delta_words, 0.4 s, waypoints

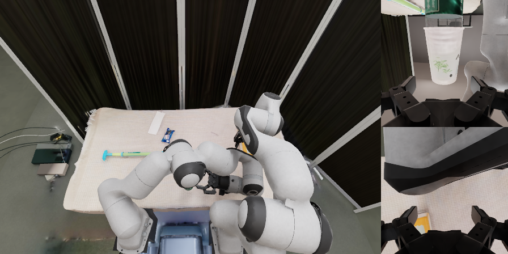R 299 898 486, -12 97 -20, -98 -8 19, 85. L 58 988 364, -98 -11 15, -15 0 -99, 85. Camera 1191, 2 82 57, 100 -2 0

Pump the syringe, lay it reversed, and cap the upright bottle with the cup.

R right 1 away 1 tipaway 0 L right 13 up 6 near 3 tipaway 0
